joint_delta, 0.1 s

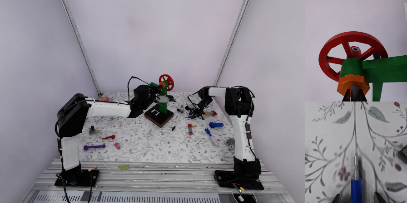R joints 7 137 105 -63 -30 -99, 430 -285 17, -9 49 -86, 98 19 1, 39. L joints -52 113 79 35 -21 97, 409 -30 298, 85 -52 3, 9 8 -99, 9. Camera -176 4 666, 77 2 -64, 1 -100 -2

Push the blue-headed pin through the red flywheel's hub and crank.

R497498495501495496461 L502505505503511503491
